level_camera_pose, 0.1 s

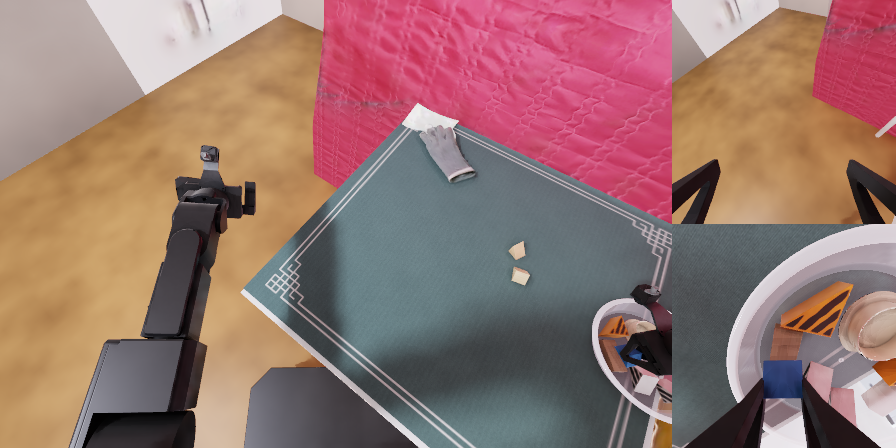R 567 609 67, -1 100 0, 99 1 16, 27. L -237 519 393, -9 54 84, 99 14 1, 99. Base. Camera 667, 0 87 50, 100 -1 0
R642652267499600500599501516027 L441630348491554584599514501099 B500500500

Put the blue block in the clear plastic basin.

R642654267499600500599501516017
